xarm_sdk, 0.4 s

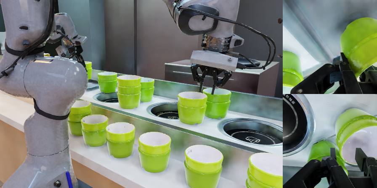R 488 -597 134, 29 22 -93, -28 95 13, 40. L 587 219 107, 38 -1 -92, 45 88 17, 17. Camera -308 -920 345, 76 60 -27, 62 -79 0
right.set_servo_cartesian([488.5, -597.4, 134.4, 171.8, 19.4, -166.6])
right.set_gripper_position(379)
left.set_servo_cartesian([587.5, 219.0, 107.3, 169.3, 19.9, 149.4])
left.set_gripper_position(162)

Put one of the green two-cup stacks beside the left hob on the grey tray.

right.set_servo_cartesian([493.6, -601.2, 136.3, 170.6, 19.7, -166.1])
right.set_gripper_position(385)
left.set_servo_cartesian([601.2, 222.0, 108.2, 169.0, 19.3, 148.1])
left.set_gripper_position(3)
